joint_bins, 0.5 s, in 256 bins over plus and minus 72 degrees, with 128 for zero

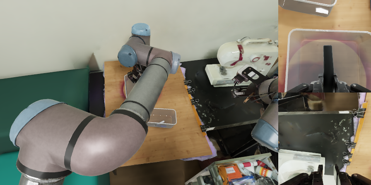R joints 41 -92 125 -152 -70 -41, 516 -453 227, 57 -11 -81, 5 99 -10, 25. L joints 58 -37 50 -96 -94 -28, 734 -103 65, -14 1 -99, 4 100 0, 21. Camera 189 5 785, 57 -10 -82, -17 -99 1

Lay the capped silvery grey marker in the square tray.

128 128 128 128 128 128 72 128 128 128 128 128 128 0
